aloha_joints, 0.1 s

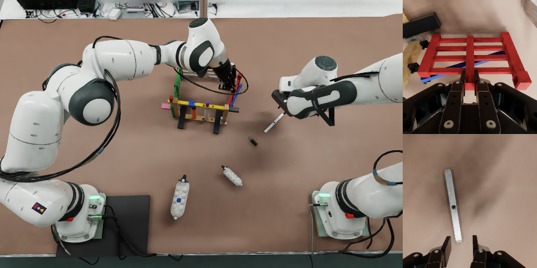R joints 22 6 2 -153 9 161 -111, 391 -347 68, 2 7 -100, 81 59 5, 33. L joints -32 52 -23 -74 -12 133 -102, 470 -118 121, -21 -43 -88, 90 -43 -1, 15. Camera -85 30 1055, 34 0 -94, -1 -100 0
[-0.564, 0.909, -0.394, -1.299, -0.213, 2.325, -1.782, 0.17, 0.380, 0.099, 0.042, -2.663, 0.160, 2.816, -1.929, 0.38]

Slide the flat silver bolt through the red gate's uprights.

[-0.562, 0.921, -0.392, -1.286, -0.216, 2.351, -1.779, 0.00, 0.389, 0.153, 0.010, -2.636, 0.003, 2.793, -1.937, 0.38]
